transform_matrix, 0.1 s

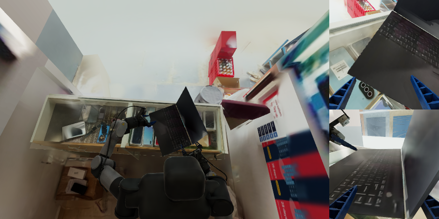R 304 -141 52, 88 45 -13, 46 -89 2, 94. L 506 131 43, 41 -74 -54, -69 -64 34, 90. Camera 67 53 1156, 42 -3 -91, -3 -100 2
right matrix: 0.106 0.456 0.884 0.304 0.073 -0.890 0.450 -0.141 0.992 0.017 -0.128 0.052; gripper: 0.094
left matrix: 0.594 -0.693 0.409 0.506 -0.235 -0.635 -0.735 0.131 0.769 0.341 -0.540 0.043; gripper: 0.090

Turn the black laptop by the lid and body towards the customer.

right matrix: 0.104 0.467 0.878 0.293 0.064 -0.884 0.462 -0.125 0.993 0.008 -0.122 0.052; gripper: 0.092
left matrix: 0.595 -0.697 0.400 0.512 -0.234 -0.626 -0.744 0.125 0.769 0.349 -0.536 0.042; gripper: 0.091
